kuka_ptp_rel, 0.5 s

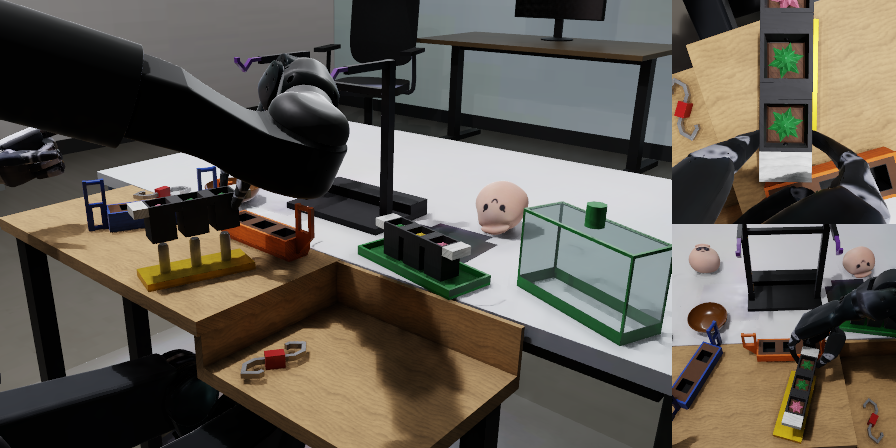R joints -64 -28 54 14 -3 -16 52, 418 -27 107, -33 8 -94, 28 96 -2, 35, tips -3 92 169, -5 145 185, -15 93 120, -33 96 122, -55 97 119. L joints 15 22 13 -21 -21 -13 -13, 320 254 167, 38 -91 14, 84 40 36, 90, tips -3 89 162, -3 198 157, 8 104 106, 27 105 107, 46 109 110. Camera -155 -801 418, 67 66 -34, 70 -72 -1

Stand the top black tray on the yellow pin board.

R: PTP_REL {A1 -0.16, A2 0.47, A3 0.37, A4 0.77, A5 -0.09, A6 -0.66, A7 0.03}
R: GRIP(0.0)
